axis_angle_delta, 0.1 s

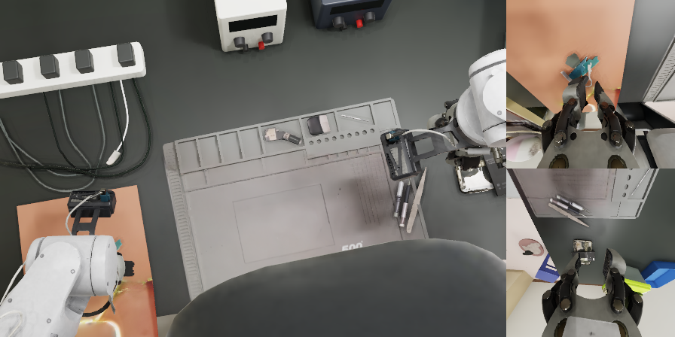R 342 -301 135, -1 0 -100, 100 6 -1, 44. L 240 253 25, 0 2 -100, -14 -99 -2, 10. Camera 190 26 1078, 17 -3 -99, -16 -99 0

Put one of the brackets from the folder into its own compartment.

right position: 0.0 0.0 0.0; rotation: 0.01 -0.22 -0.97 0.1; gripper: 4.5
left position: -0.1 0.1 -0.8; rotation: 0.68 0.58 -0.45 0.2; gripper: 0.9
